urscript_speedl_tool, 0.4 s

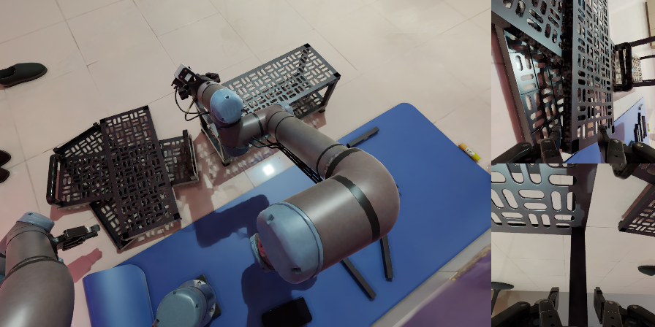R -182 667 592, -46 50 73, -85 0 -53, 45. L -515 879 126, 68 59 44, 56 -80 22, 48. Camera 1003, 0 92 40, 100 0 0

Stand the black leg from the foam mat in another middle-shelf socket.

speedl(in_tool([-0.017, 0.001, -0.055, 0.00, 0.00, 0.00]), a=5) # right
rq_move(122) # right
speedl(in_tool([0.000, 0.000, 0.000, 0.00, 0.00, 0.00]), a=5) # left
rq_move(113) # left
